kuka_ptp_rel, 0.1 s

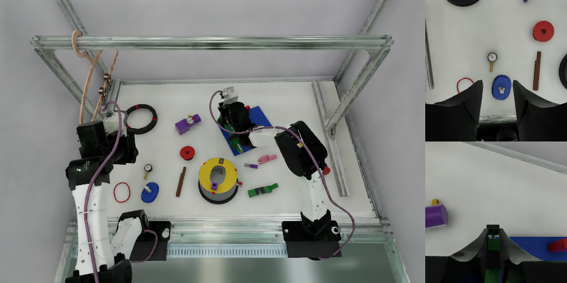R joints 35 121 71 35 12 2, 499 -3 111, 89 37 -26, 38 -92 0, 15. L joints 10 47 65 -60 12 9, 220 311 267, 73 -7 -68, -9 -100 1, 38. Camera -167 16 969, 51 3 -86, -1 -100 -4

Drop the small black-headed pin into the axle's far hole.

R: GRIP(0.0)
L: GRIP(39.4)
